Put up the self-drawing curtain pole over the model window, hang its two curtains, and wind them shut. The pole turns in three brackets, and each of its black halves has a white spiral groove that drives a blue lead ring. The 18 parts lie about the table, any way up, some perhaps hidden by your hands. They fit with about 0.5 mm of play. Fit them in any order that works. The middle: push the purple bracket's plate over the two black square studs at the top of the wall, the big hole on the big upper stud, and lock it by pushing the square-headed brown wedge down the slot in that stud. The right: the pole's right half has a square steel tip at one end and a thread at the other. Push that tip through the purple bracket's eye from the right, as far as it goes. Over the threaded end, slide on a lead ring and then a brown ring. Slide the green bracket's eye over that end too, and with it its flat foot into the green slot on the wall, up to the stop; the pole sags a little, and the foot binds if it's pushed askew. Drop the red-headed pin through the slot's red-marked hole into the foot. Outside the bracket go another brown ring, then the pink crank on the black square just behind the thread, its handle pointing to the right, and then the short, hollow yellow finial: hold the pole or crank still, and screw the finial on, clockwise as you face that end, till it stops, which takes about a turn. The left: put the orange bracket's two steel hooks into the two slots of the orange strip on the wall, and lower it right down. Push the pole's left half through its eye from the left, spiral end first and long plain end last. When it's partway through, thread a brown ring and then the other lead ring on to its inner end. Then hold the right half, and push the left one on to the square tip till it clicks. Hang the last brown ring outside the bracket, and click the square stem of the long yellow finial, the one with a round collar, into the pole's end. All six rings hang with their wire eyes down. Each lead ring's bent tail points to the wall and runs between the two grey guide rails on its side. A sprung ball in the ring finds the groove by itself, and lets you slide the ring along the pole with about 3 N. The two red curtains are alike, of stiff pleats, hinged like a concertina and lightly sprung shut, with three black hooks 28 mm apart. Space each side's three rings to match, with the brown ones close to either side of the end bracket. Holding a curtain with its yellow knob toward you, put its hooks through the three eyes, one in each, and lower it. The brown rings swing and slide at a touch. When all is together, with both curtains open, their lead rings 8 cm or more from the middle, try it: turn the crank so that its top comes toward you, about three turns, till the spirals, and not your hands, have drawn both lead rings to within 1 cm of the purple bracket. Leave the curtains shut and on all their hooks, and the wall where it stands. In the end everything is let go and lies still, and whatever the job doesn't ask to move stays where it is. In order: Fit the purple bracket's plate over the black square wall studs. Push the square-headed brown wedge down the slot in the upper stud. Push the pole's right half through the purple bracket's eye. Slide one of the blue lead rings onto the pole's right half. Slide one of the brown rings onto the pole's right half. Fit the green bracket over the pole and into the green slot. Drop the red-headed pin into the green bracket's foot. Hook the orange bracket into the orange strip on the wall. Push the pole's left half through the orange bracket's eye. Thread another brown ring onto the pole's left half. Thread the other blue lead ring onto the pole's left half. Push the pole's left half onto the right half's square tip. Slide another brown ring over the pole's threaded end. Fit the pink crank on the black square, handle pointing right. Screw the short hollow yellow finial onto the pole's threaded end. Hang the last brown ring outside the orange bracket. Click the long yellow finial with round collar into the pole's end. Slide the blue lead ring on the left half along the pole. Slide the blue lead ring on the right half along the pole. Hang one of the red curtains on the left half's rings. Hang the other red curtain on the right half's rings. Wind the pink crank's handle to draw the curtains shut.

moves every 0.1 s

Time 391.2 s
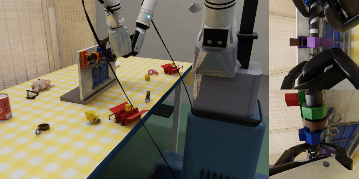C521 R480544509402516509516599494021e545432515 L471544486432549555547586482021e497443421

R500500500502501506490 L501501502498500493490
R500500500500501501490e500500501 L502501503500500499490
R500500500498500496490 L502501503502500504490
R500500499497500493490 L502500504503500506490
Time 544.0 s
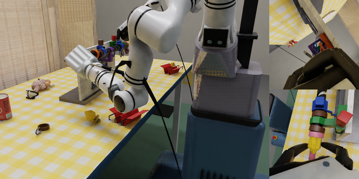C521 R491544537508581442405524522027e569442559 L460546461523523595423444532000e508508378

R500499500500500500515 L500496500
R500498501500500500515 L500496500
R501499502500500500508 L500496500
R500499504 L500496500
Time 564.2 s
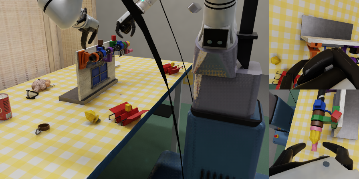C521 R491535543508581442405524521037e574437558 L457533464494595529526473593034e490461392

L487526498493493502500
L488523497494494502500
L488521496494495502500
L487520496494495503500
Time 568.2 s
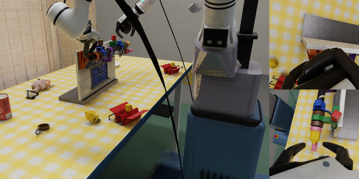C521 R491535543508581442405524521037e574437558 L456543467492597524523478595014e489464395

L488509493496497502492
L488509493496497502492
L487508493496497501492
L487508493495497500492
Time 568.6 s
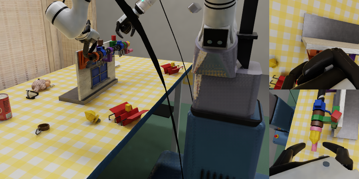C521 R491535543508581442405524521037e574437558 L456543467494597523523479595014e489465395

L487508494494497499492
L486508494494497498492
L486508493494497498492
L487509494494497498492
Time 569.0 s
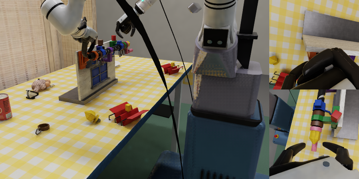C521 R491535543508581442405524521038e574437558 L455543467500598520521480596014e489465397

L486510494494497497492
L487510493494498498492
L488510493495498501492
L488509493495497501492
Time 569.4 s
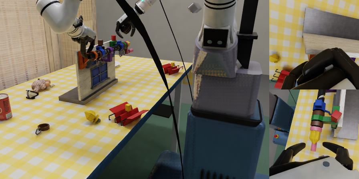C521 R491535543508581442405524521038e574437558 L455543467506598518521482596014e489467399

L488509494495497500492
L488509494496497501492
L488509493497496502492
L488509493497496502492
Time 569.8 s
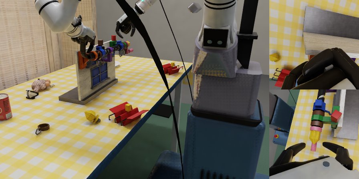C521 R491535543508581442405524521038e574437558 L455543467507598517521482596014e489468400

L488509493496496502492
L488509494496496502492
L488509494496496502492
L488509493496496502492
L488509493496496502492
L488509494496497502492
L488509494497497502492
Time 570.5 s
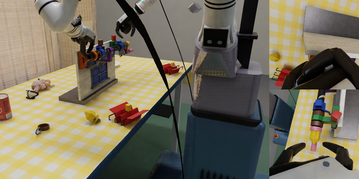C521 R491535543508581442405524521038e574437558 L455544467508598517521482596014e489468400

L488509493497496503492
L488508493497496503492
L488508494496496502492
L488508494496496502492
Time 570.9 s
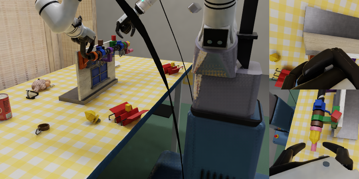C521 R491535543508581442405524521038e574437558 L455544467507598517521482596014e489468400

L488508493496497502492
L488508493497497502492
L488508494497496502492
L488507494497496502492
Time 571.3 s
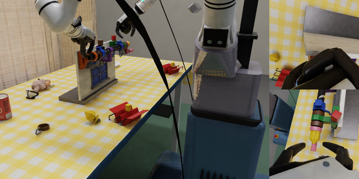C521 R491535543508581442405524521038e574437558 L455544467507598517521482596014e488468400

L488507494497496503492
L488507494497496503492
L488507494497497502492
L488507494497497502492
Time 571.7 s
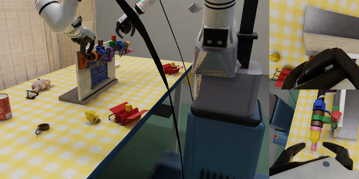C521 R491535543508581442405524521038e574437558 L455544467507598517521482596014e489468400

L488507494497496502492
L488507494497496502492
L488507494497496502492
L488507494497496502492
L488508494497496502492
L488509494497497502492
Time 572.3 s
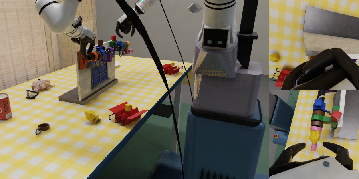C521 R491535543508581442405524521038e574437558 L455544467507598517521482596014e489468400

L488510494497497502492
L488512494496496502492
L488512494496496502492
L488512494497496503492
